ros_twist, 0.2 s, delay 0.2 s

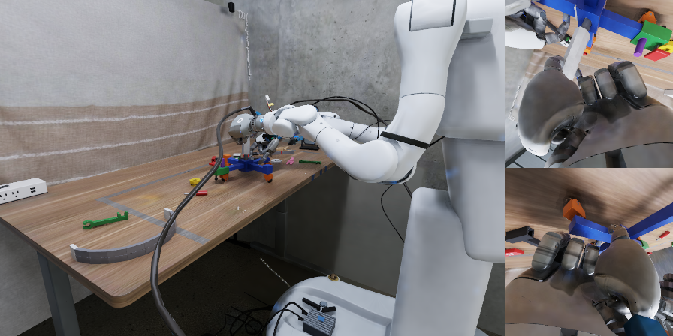R 547 -41 48, 10 44 -89, -98 21 0, 24, tips -48 -146 233, -46 -178 233, -20 -142 134, 1 -143 131, 21 -149 123. L 564 14 160, 32 -64 -70, 90 43 1, 27, tips -65 147 218, -65 185 220, -32 149 122, -11 151 120, 9 157 112. Camera -16 916 329, 50 -82 -27, -85 -52 0

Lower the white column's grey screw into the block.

right_twist: {linear: {x: 0.000, y: 0.000, z: 0.000}, angular: {x: 0.00, y: 0.00, z: 0.00}}
right_gripper: {position: 0.000}
right_thumb: {thumb_x: 0.000, thumb_y: 0.000, thumb_z: 0.000}
right_index: {index_x: 0.000, index_y: 0.000, index_z: 0.000}
right_middle: {middle_x: 0.000, middle_y: 0.000, middle_z: 0.000}
right_ring: {ring_x: 0.000, ring_y: 0.000, ring_z: 0.000}
right_little: {little_x: 0.000, little_y: 0.000, little_z: 0.000}
left_twist: {linear: {x: 0.002, y: -0.006, z: 0.011}, angular: {x: -0.01, y: -0.07, z: -0.02}}
left_gripper: {position: 0.000}
left_thumb: {thumb_x: 0.000, thumb_y: 0.000, thumb_z: 0.000}
left_index: {index_x: 0.000, index_y: 0.000, index_z: 0.000}
left_middle: {middle_x: 0.000, middle_y: 0.000, middle_z: 0.000}
left_ring: {ring_x: 0.000, ring_y: 0.000, ring_z: 0.000}
left_little: {little_x: 0.000, little_y: 0.000, little_z: 0.000}
